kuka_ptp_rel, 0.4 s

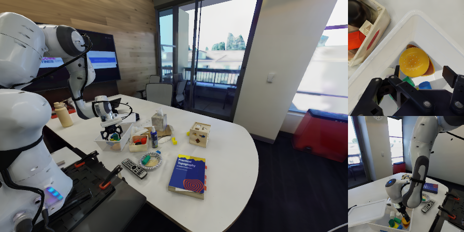R joints 33 43 -1 -123 -19 153 -20, 418 240 74, -9 -24 -97, -93 37 -1, 80. Camera -7 -537 643, 78 45 -43, 50 -87 -1

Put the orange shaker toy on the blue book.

PTP_REL {A1 1.16, A2 3.60, A3 -1.42, A4 2.07, A5 -1.30, A6 1.31, A7 -0.08}
GRIP(80.4)
